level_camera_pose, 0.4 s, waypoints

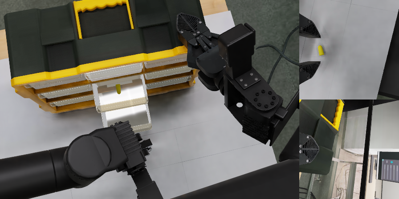R 69 631 296, -45 39 80, 87 0 49, 0. L -43 923 58, 1 100 0, -90 1 -44, 50. Camera 960, 0 98 22, 100 0 0
R517658324455539580587500549000 L489731264501600500410501456050

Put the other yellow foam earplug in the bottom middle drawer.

R517659324455541580587500549000 L489736264500600500410500456004
